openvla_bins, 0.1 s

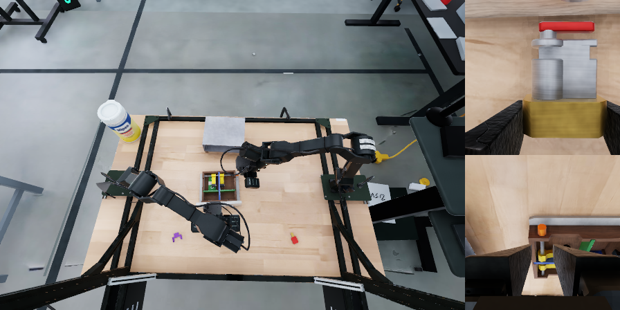R 45 74 892, -49 36 80, 4 92 -39, 24. L -64 278 833, 0 17 98, 100 -2 0, 42. Camera 920, 0 -40 -92

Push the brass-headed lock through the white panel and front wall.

128 128 128 128 128 128 76 130 127 129 128 128 128 0
